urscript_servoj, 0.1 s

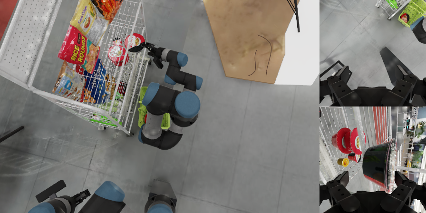R joints -275 111 -129 -91 -28 -158, 321 -631 -199, 86 -23 -45, 44 -11 89, 85. L joints -205 -117 115 -89 -90 18, 330 246 296, 0 0 -100, -68 -74 0, 85. Camera 61 18 1297, 5 -20 -98, -97 -25 0
servoj([-4.7954, 1.9320, -2.2497, -1.5961, -0.4951, -2.7593]) # right
rq_move(1) # right
servoj([-3.5752, -2.0362, 2.0153, -1.5507, -1.5710, 0.3120]) # left
rq_move(0) # left

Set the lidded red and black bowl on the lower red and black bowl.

servoj([-4.6799, 1.8595, -2.1480, -1.8044, -0.5436, -2.5512]) # right
rq_move(0) # right
